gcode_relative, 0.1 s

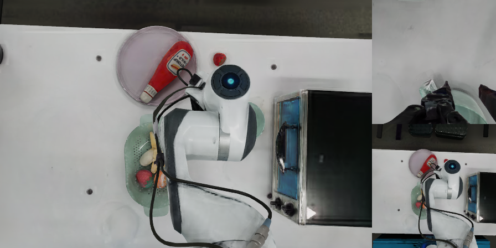R 563 -88 130, -10 -3 -99, 98 19 -11, 34. Camera 509 24 1058, 4 -3 -100, 2 -100 3

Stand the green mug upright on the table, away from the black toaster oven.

G91 G1 X7.9 Y-9.2 Z-0.3 A0.0 B0.1 C1.6 S34.8
